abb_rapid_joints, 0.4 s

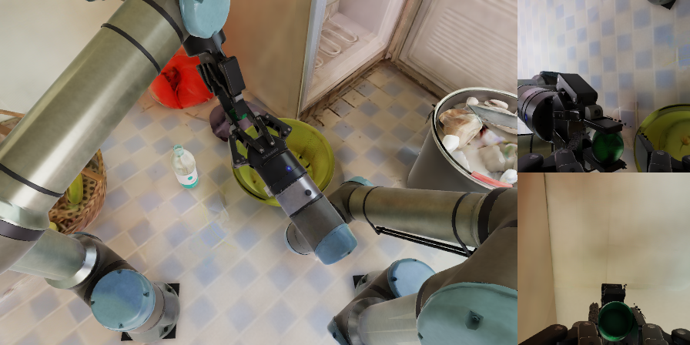R joints 125 -93 146 -249 -91 0, 287 51 447, 79 55 26, -57 82 0, 32. L joints 53 -95 80 -62 -126 23, 295 57 455, -50 -34 -80, 65 45 -60, 53. Camera -120 28 918, 50 -2 -86, -4 -100 0
T_ROB_R: MoveAbsJ [125.5,-93.1,145.9,-248.6,-90.9,0.4], vmax, fine, tool0;
T_ROB_R: g_MoveTo 31.6;
T_ROB_L: MoveAbsJ [53.0,-95.1,80.2,-62.1,-125.7,22.9], vmax, fine, tool0;
T_ROB_L: g_MoveTo 52.9;

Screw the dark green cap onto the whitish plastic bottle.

T_ROB_R: g_MoveTo 0.0;
T_ROB_L: MoveAbsJ [52.5,-95.6,81.5,-63.2,-125.9,22.3], vmax, fine, tool0;
T_ROB_L: g_MoveTo 52.2;
